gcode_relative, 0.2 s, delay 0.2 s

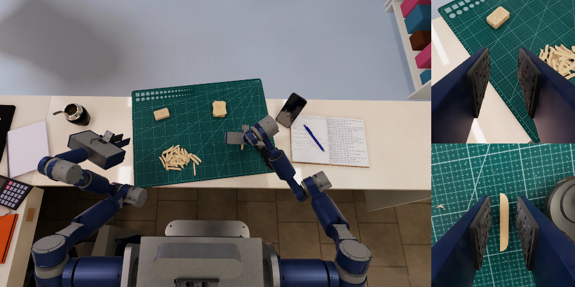R 491 -148 27, 34 -2 -94, -4 -100 1, 21. L 425 300 178, 54 -35 -76, -50 -87 5, 24. Camera 70 -22 1127, 34 -1 -94, 1 -100 2

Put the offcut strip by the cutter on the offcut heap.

T1 G91 G1 X-0.1 Y0.5 Z-2.6 A0.0 B0.0 C0.0 S22.2
T2 G91 G1 X0.0 Y0.0 Z0.0 A0.0 B0.0 C0.0 S23.7
